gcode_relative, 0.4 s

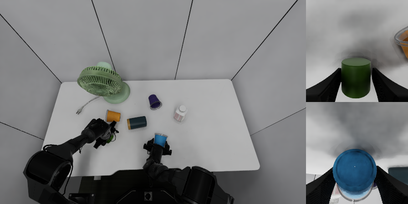R 285 -69 32, 69 -20 -69, 25 97 -3, 65. L 318 223 30, 9 14 -99, 85 -53 0, 55. Camera 79 -19 885, 47 -2 -88, -1 -100 2

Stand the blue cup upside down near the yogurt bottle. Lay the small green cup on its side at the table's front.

T1 G91 G1 X0.4 Y0.4 Z5.1 A0.1 B-0.1 C0.2 S56.9
T2 G91 G1 X-0.2 Y0.2 Z5.1 A-0.1 B-0.2 C-0.1 S47.8
